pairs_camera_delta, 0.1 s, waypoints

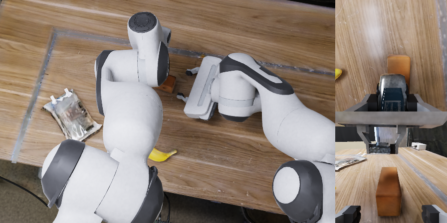R 55 -86 1310, -85 -17 50, 35 -89 28, 69. L -37 -119 1267, 8 34 94, 34 -89 30, 27. Camera 1285, 0 -30 -95

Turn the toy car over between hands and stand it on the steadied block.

R: position x=+0 y=+2 z=-3 rotation rx=-0.4 ry=+0.0 rz=+0.2 grip=+1 | L: position x=+6 y=-10 z=+11 rotation rx=+2.5 ry=-4.2 rz=+2.1 grip=-26
